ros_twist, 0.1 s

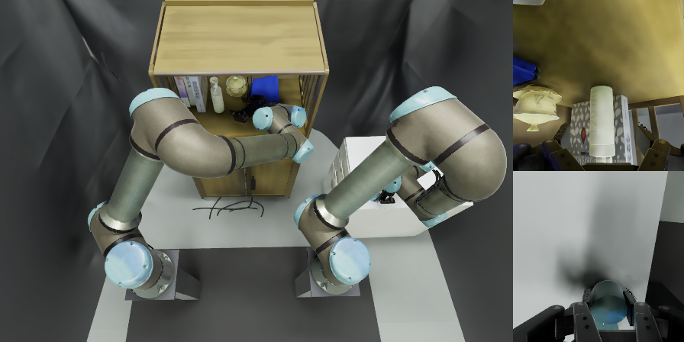R 323 -568 22, -1 17 -99, -100 -9 0, 39. L 648 23 236, 54 72 -44, -80 60 1, 78. Camera -138 -41 1168, 46 -1 -89, -2 -100 0

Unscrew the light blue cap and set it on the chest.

right_twist: {linear: {x: 0.000, y: 0.000, z: 0.000}, angular: {x: 0.00, y: 0.00, z: 0.00}}
right_gripper: {position: 0.000}
left_twist: {linear: {x: -0.010, y: -0.014, z: -0.001}, angular: {x: -0.01, y: 0.02, z: -0.06}}
left_gripper: {position: 0.077}
